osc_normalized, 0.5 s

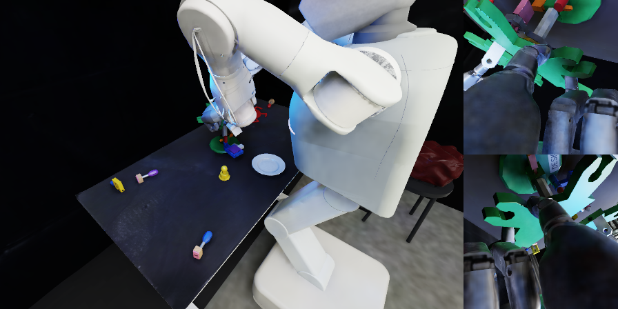R 563 -86 183, -12 23 -97, -87 -50 -1, 31, tips -48 -74 201, -46 -116 202, -26 -75 100, -5 -78 93, 13 -85 83. L 454 101 181, 26 -44 -86, 86 51 0, 32, tips -44 76 196, -44 117 198, -25 77 99, -4 79 94, 15 84 84. Camera -80 660 622, 51 -60 -62, -77 -64 0

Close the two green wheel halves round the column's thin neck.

[-0.017, 0.030, -0.019, 0.022, 0.007, -0.007, 1.00, 0.000, 0.000, 0.000, 0.000, 0.000, 0.000, 0.000, 0.000, 0.000, 0.000, 0.000, 0.000, 0.000, 0.000, 0.000, 0.011, -0.028, -0.025, -0.003, -0.012, 0.001, 1.00, 0.000, 0.000, 0.000, 0.000, 0.000, 0.000, 0.000, 0.000, 0.000, 0.000, 0.000, 0.000, 0.000, 0.000, 0.000]
